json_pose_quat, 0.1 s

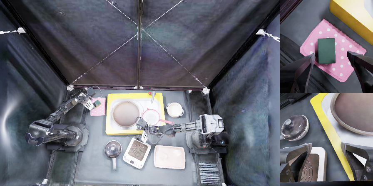R 24 12 80, 6 75 -65, 89 -34 -31, 60. L 259 343 79, 35 -36 -86, -72 -69 0, 60. Camera -226 2 1241, 45 -1 -90, 2 -100 2
{"right": {"position": [0.024, 0.012, 0.080], "rotation": [0.340, -0.782, -0.464, -0.240], "gripper": 0.060}, "left": {"position": [0.259, 0.343, 0.079], "rotation": [0.102, 0.888, -0.377, 0.241], "gripper": 0.060}}

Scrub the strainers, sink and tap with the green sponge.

{"left": {"position": [0.265, 0.342, 0.047], "rotation": [0.110, 0.886, -0.384, 0.237]}}
